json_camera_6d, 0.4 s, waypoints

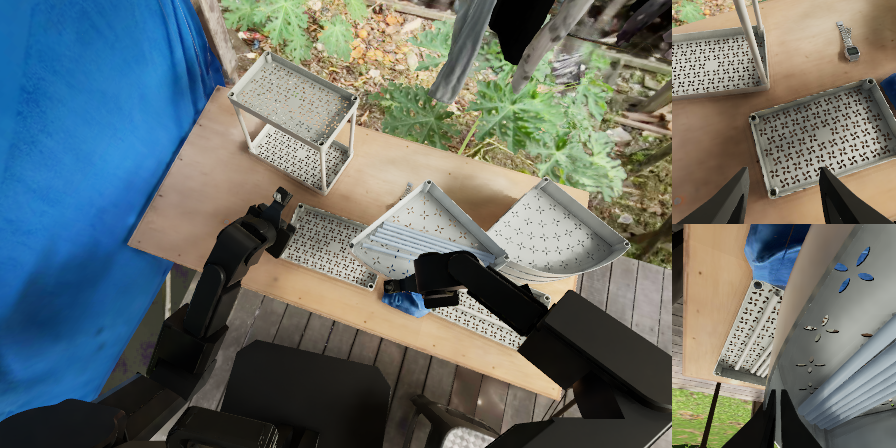R 229 133 812, 36 26 90, -8 -95 30, 3. L -107 -8 821, 38 -27 88, 79 58 -16, 45. Camera 1026, -1 -34 -94
{"right": {"position": [0.229, 0.133, 0.812], "rotation": [-0.930, 0.181, 0.319, -0.081, -0.950, 0.302], "gripper": 0.003}, "left": {"position": [-0.107, -0.008, 0.821], "rotation": [0.470, -0.764, -0.443, 0.795, 0.584, -0.165], "gripper": 0.045}}

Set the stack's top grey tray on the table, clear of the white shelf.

{"right": {"position": [0.161, 0.146, 0.834], "rotation": [-0.930, 0.209, 0.301, -0.111, -0.944, 0.312], "gripper": 0.000}, "left": {"position": [-0.050, -0.013, 0.829], "rotation": [0.573, -0.735, -0.362, 0.715, 0.665, -0.218], "gripper": 0.045}}
